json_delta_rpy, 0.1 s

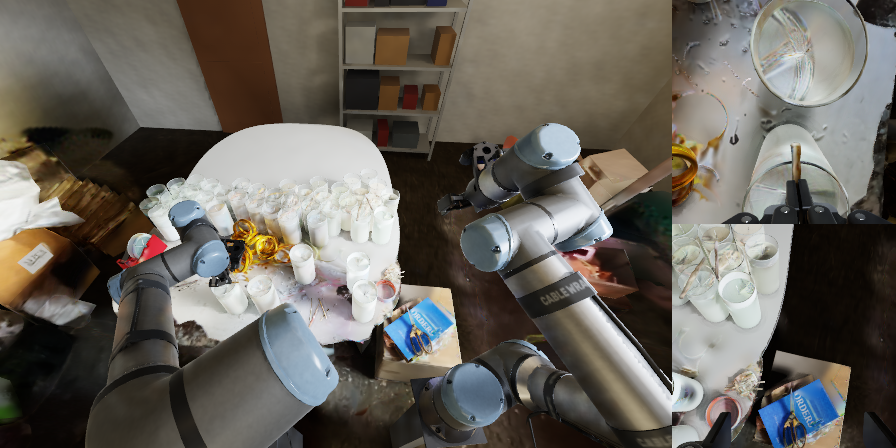R 376 -329 419, 45 1 -89, 2 -100 0, 88. L 368 354 176, 0 0 -100, -100 6 0, 5. Camera -109 21 925, 68 -3 -73, -7 -100 -2

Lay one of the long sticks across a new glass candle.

{"left": {"grip": 0.00}}
